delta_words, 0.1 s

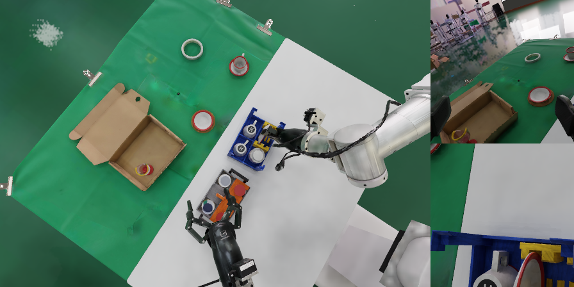R 189 796 162, -33 89 31, 82 43 -38, 5. L -23 620 -41, -33 15 93, 89 37 26, 106. Camera 886, 0 99 15, 100 0 0

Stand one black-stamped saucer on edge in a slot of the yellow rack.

R right 1 down 4 near 1 tipaway 0 close 5 L right 0 tipaway 0 open 1
